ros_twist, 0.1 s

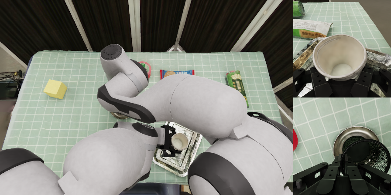R 547 125 89, -1 0 -100, -97 24 1, 4. L 334 -151 48, -1 -82 -57, -100 1 0, 62. Camera 230 -1 852, 37 2 -93, 6 -100 1

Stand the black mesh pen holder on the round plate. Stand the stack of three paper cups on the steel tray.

right_twist: {linear: {x: 0.003, y: 0.002, z: -0.001}, angular: {x: 0.00, y: -0.04, z: 0.06}}
right_gripper: {position: 0.038}
left_twist: {linear: {x: -0.004, y: -0.003, z: -0.011}, angular: {x: 0.02, y: 0.00, z: -0.06}}
left_gripper: {position: 0.085}
